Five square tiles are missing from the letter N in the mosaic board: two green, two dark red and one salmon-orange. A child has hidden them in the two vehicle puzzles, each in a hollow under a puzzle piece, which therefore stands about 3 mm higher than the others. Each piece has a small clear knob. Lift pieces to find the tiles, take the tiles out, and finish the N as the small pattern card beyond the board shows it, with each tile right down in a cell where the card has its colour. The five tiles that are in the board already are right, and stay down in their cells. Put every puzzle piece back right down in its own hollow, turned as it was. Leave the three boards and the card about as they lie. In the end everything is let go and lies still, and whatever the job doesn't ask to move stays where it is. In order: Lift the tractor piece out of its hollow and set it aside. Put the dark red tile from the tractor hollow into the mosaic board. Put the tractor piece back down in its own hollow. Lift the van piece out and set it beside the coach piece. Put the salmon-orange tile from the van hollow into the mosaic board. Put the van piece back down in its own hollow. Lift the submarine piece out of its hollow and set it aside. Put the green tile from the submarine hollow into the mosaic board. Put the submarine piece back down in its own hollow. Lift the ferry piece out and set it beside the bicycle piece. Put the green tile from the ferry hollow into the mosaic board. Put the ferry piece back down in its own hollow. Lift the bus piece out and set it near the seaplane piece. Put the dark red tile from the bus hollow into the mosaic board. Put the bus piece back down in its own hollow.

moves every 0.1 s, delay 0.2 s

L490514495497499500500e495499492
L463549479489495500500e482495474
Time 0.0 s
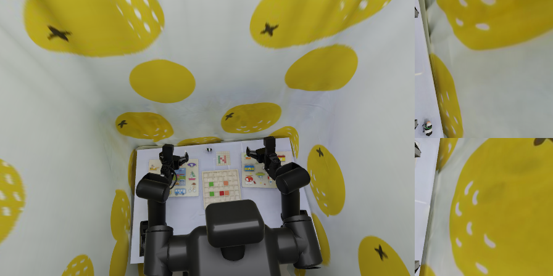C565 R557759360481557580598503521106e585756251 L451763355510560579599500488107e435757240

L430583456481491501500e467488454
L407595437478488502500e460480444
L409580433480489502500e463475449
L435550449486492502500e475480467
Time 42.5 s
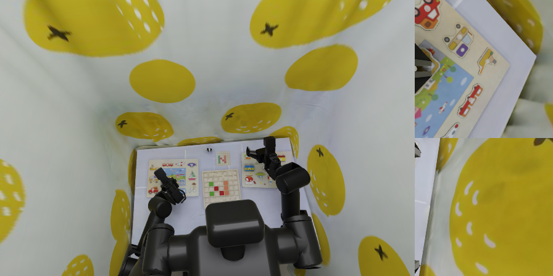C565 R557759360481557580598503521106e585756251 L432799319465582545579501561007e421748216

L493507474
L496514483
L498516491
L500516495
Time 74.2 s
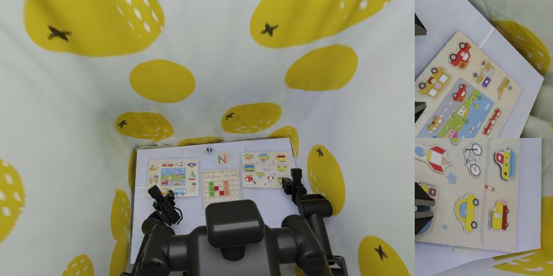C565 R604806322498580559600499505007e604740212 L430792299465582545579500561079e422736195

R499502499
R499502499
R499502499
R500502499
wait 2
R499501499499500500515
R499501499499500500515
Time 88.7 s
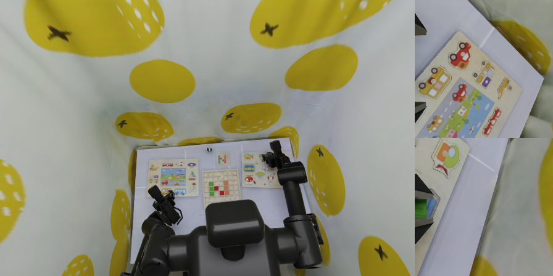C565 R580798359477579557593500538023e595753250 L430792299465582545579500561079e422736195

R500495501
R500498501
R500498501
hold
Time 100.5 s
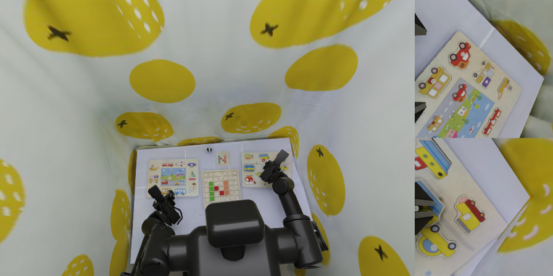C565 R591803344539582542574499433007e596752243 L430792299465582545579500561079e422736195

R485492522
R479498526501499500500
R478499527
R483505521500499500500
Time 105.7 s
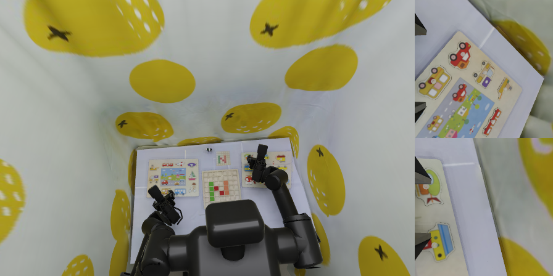C565 R560799351508579561599500486059e592754247 L430792299465582545579500561079e422736195

R489503481497489500500e502499491
R497501492499496500500e501500496
hold
hold
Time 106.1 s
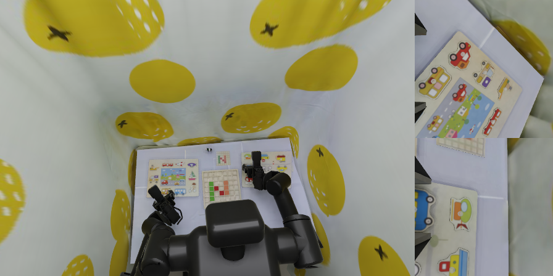C565 R555800343497581558600500505059e593754243 L430792299465582545579500561079e422736195

hold
hold
R500506500500500500473
R500512500500500500473
R499516498499500500469
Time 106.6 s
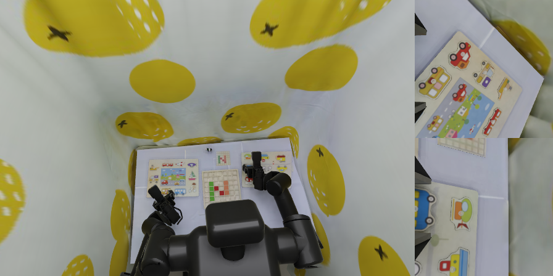C565 R555801343498581559600500505045e593754242 L430792299465582545579500561079e422736195

R499516498499500500484
R499510499500500500485
R499505499500500500491
R499502499500500500484
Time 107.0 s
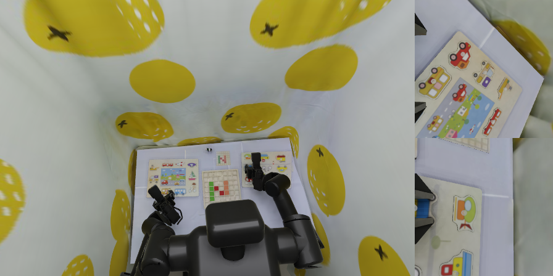C565 R555806343498581558600500504021e593754242 L430792299465582545579500561079e422736195

R500502499499500500488
R499502499499499500493
hold
hold
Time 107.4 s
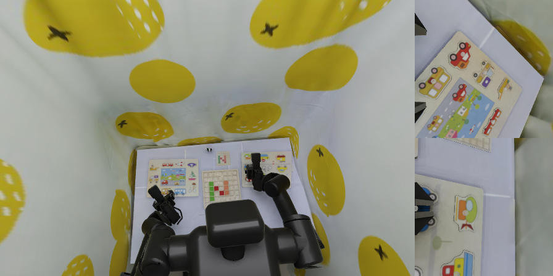C565 R555806343497581558600500505007e594753242 L430792299465582545579500561079e422736195

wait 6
R500494499500500500495
R500487499500500500495
R501480495501501500495
R501477491501501500505
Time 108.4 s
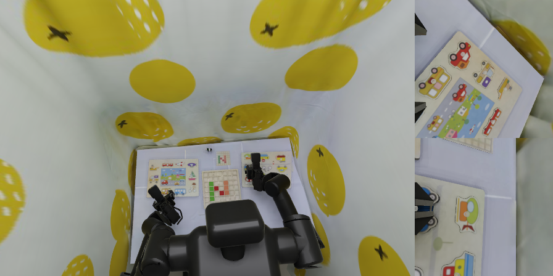C565 R555803342497582557600500505007e594753241 L430792299465582545579500561079e422736195

R502485478
R503493469
R504499449
R506499437e523473439
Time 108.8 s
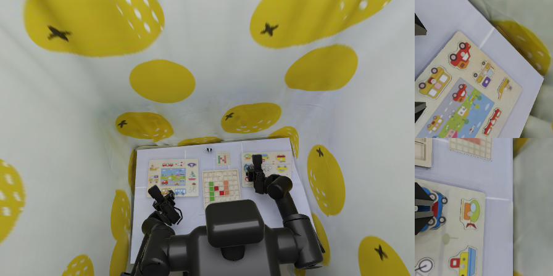C565 R555799334497582558600500505007e595751233 L430792299465582545579500561079e422736195

R504501438e522468443
R503501446
R501506462
R500512473
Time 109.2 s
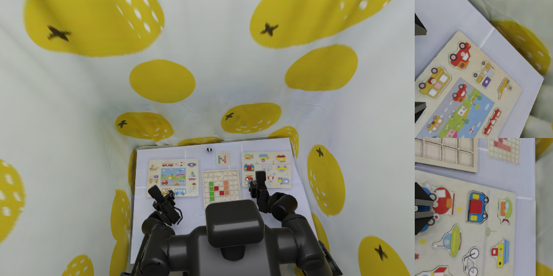C565 R557799312498581558600499505007e602743215 L430792299465582545579500561079e422736195

R500515487
R500517494
R501509500
R500502501
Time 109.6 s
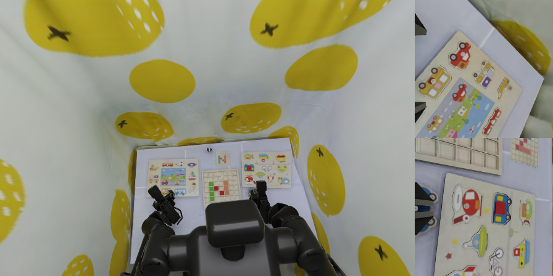C565 R557804305498582558600500505007e604738208 L430792299465582545579500561079e422736195

R500498503
R500498502
hold
hold
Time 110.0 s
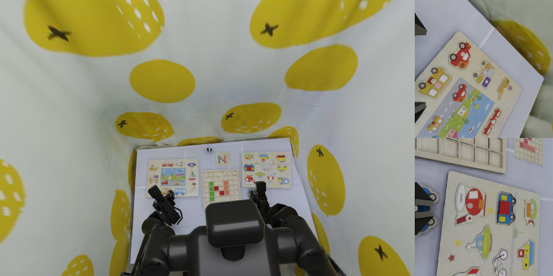C565 R557805306498582558600499505007e604738209 L430792299465582545579500561079e422736195

hold
R500502500
R500505500
R500507500
R500506500
R500503501
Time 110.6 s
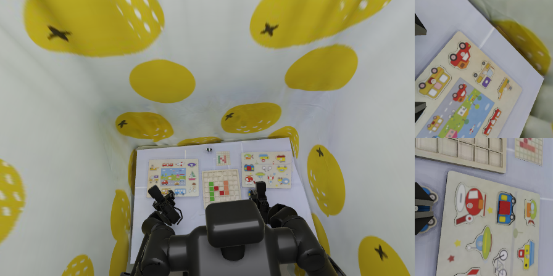C565 R557807305498582558600500505007e604738209 L430792299465582545579500561079e422736195

R500502500
R500501501501500500515
R500501501500500500515
R500500499500500500512
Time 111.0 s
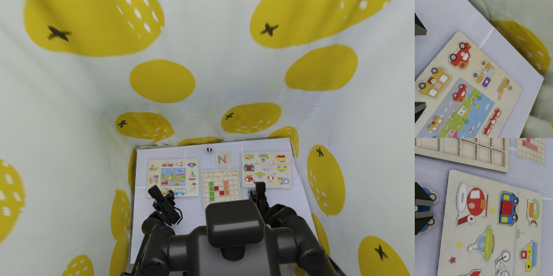C565 R557807306498581558600500505009e604738209 L430792299465582545579500561079e422736195

hold
R501492500500500500510
R501486500500500500509
R502481508500501499517
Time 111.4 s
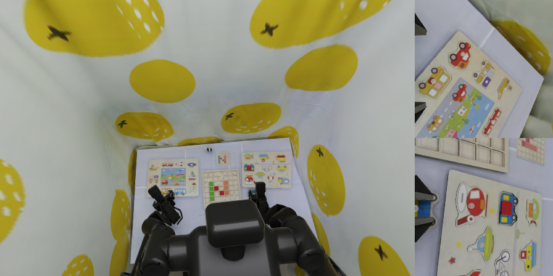C565 R557807305497581558600500505023e604738209 L430792299465582545579500561079e422736195

R501481513500501499513
R500485529502500500513
R500494538501500500507
R500498556501501500511
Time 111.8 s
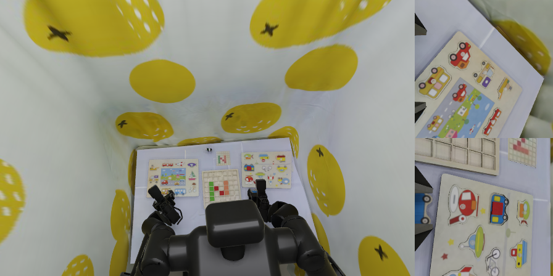C565 R556801310497582557600500506041e602742214 L430792299465582545579500561079e422736195

R499497569501501500509
R499495570502501500512
R499495563502501500508
R498497543501500500506
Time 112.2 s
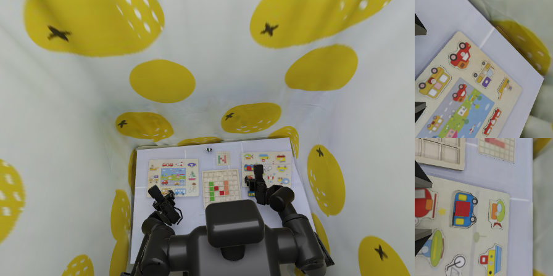C565 R556801332498582557600499505053e597750231 L430792299465582545579500561079e422736195

R498497528
R498499512
R499499504
hold
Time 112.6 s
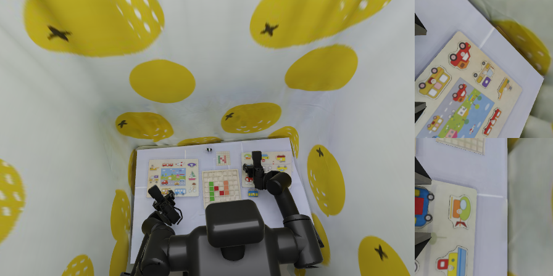C565 R555800345498581558600499505058e593754243 L430792299465582545579500561079e422736195

hold
R499504499501502500493
R498508498502503500493
R497516494502505501479
R498520493503506501483
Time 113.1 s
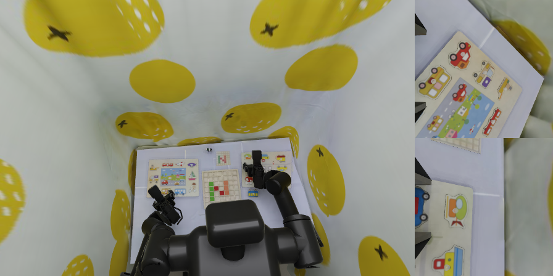C565 R555801345499580560600499503053e593754242 L430792299465582545579500561079e422736195

R498519493502504500486
R498516494500501500494
R499508498
R500503499
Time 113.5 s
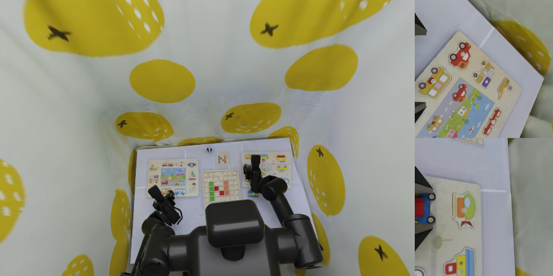C565 R555808343502578562600500497035e592754238 L430792299465582545579500561079e422736195

R501501500500501500483
R501500500500501500483
R500501500500500500488e504499502
R500501499500500499494e505499502
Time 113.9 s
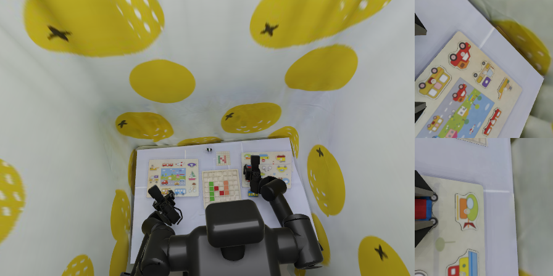C565 R555808343502578563600500497023e592754238 L430792299465582545579500561079e422736195

R501501499500500499494
R501501499499500500495
R501501499499500500505
hold
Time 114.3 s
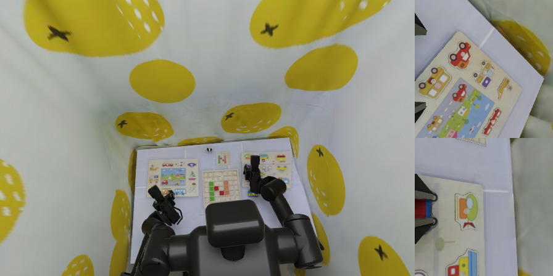C565 R554808343502578562600500497023e593754239 L430792299465582545579500561079e422736195

hold
hold
R501494500
R501487500
R497479498
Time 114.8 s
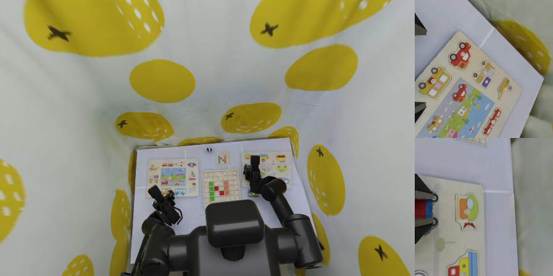C565 R555808343503579562600499497023e593754239 L430792299465582545579500561079e422736195

R494475496
R486484486498499502500
R481493478497499503500
R470499464495499503500
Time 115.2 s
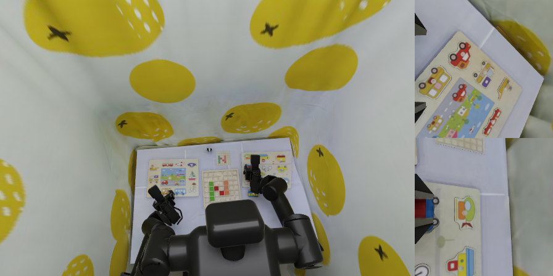C565 R552801340502579561600500497023e591754237 L430792299465582545579500561079e422736195

R460500453493498503500e491500481
R452501446491496505500e491499479
R452501445491496505500
R454500448492497505500
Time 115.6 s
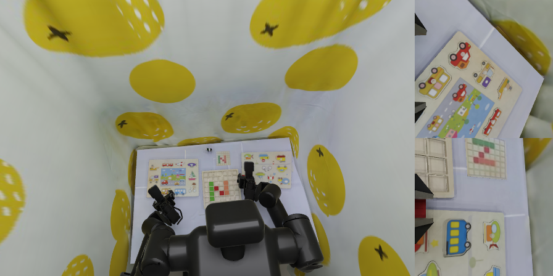C565 R539800323497585553600503500023e587754230 L430792299465582545579500561079e422736195

R457500451492497504500e491497482
R468501462494498503500e499497490
R476502472496498502500
R487507485
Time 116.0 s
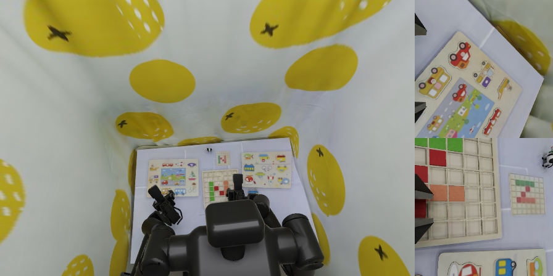C565 R523801304491590543600509502023e583753223 L430792299465582545579500561079e422736195

R492512493
R497509497e508499504
R499503497e508500504
hold
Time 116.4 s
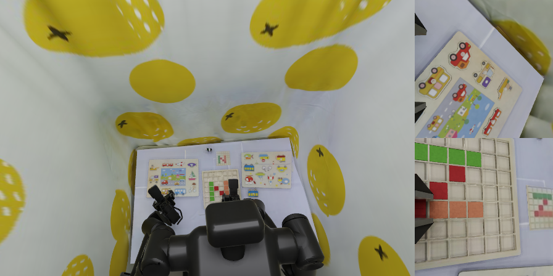C565 R519804300490590542600509503023e583753221 L430792299465582545579500561079e422736195

hold
hold
R499503502
R500506502
R500508501
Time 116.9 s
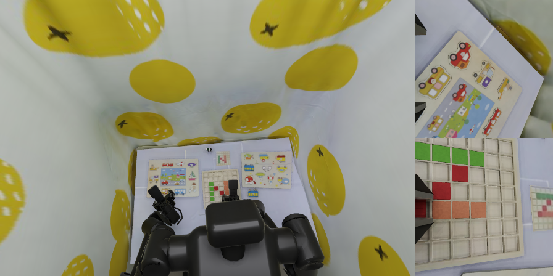C565 R519805300490590542600509503023e585753223 L430792299465582545579500561079e422736195

R500507501e509500507
R500504501e511500508
R502501502
R502500502
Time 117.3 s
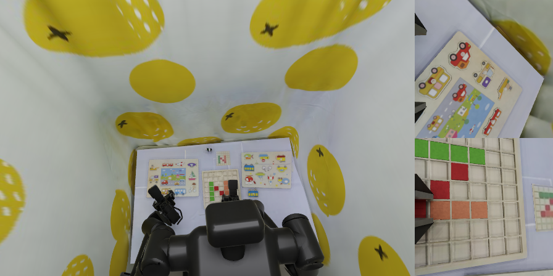C565 R519807301490590542600509503023e586753224 L430792299465582545579500561079e422736195

R502500503
R502500503
R502500502
hold
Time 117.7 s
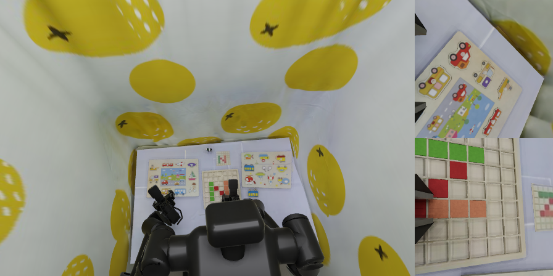C565 R520807301490590542600509503023e587753225 L430792299465582545579500561079e422736195

hold
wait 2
R500500500500500501514
R500500500500500501512
R500499500500500500510
